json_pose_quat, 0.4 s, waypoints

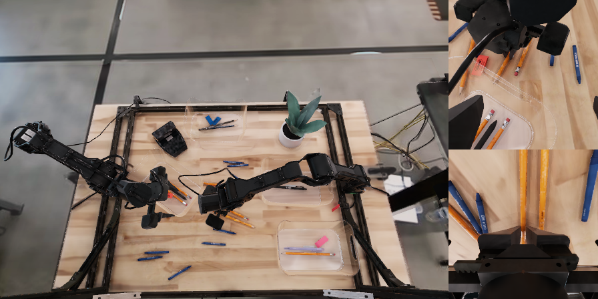R -68 37 12, 11 23 -97, -89 45 0, 7. L -94 185 177, -6 -68 -73, -100 5 3, 79. Camera -307 7 1033, 42 1 -91, -1 -100 -2
{"right": {"position": [-0.068, 0.037, 0.012], "rotation": [0.109, -0.520, 0.845, 0.068], "gripper": 0.007}, "left": {"position": [-0.094, 0.185, 0.177], "rotation": [0.277, 0.644, -0.670, 0.245], "gripper": 0.079}}

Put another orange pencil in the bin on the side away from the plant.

{"right": {"position": [-0.120, -0.033, 0.121], "rotation": [0.071, -0.572, 0.812, 0.090], "gripper": 0.000}, "left": {"position": [-0.095, 0.184, 0.177]}}
